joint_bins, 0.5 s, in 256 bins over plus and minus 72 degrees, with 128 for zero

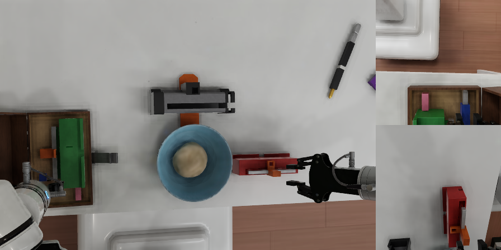R joints 46 60 -4 97 -38 14 81, 205 -176 113, -1 50 -87, -100 -2 0, 25. L joints -24 -75 157 97 -50 -52 119, 184 298 36, 0 0 -100, -5 100 0, 20. Camera 303 205 854, 0 -22 -98, 1 -98 22

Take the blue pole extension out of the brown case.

128 128 128 128 128 128 128 113 130 124 127 122 129 130 131 71
